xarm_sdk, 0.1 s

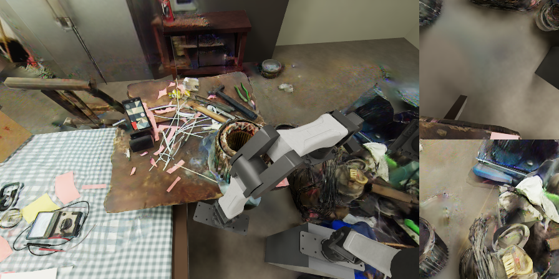R 310 -308 211, 70 -27 -66, -36 -93 1, 46. L 230 -36 116, 14 -16 -98, -85 -52 -3, 13. Camera -122 191 728, 51 15 -84, 27 -96 -1
right.set_servo_cartesian([309.7, -307.9, 210.7, 179.3, -48.9, -20.4])
right.set_gripper_position(532)
left.set_servo_cartesian([229.9, -36.1, 115.6, -178.2, -12.1, -58.8])
left.set_gripper_position(150)

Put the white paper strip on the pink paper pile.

right.set_servo_cartesian([309.5, -307.7, 210.7, 179.3, -48.9, -20.4])
right.set_gripper_position(534)
left.set_servo_cartesian([204.5, -14.3, 88.0, -179.4, -4.3, -68.1])
left.set_gripper_position(111)
